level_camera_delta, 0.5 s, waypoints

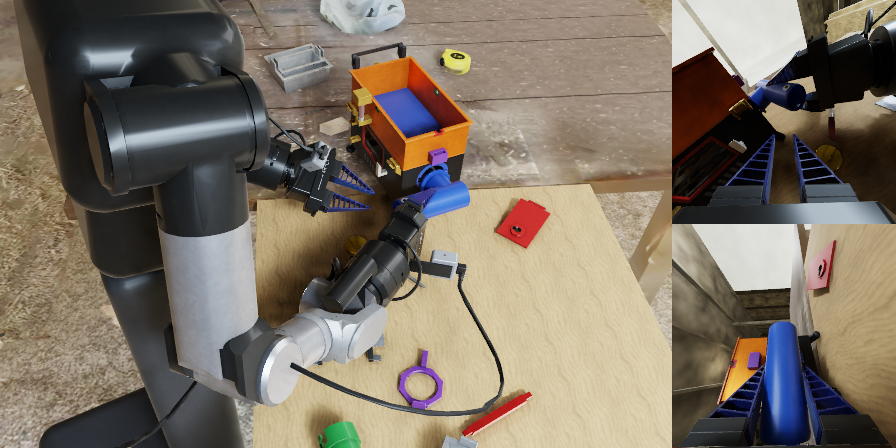R 165 806 817, 59 1 81, -2 100 0, 48. L 56 819 839, 94 28 -17, -27 38 -88, 28. Camera 895, 0 73 69, 100 0 0

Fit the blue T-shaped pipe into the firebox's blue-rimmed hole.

R502500496500500500455 L500500500500500500499
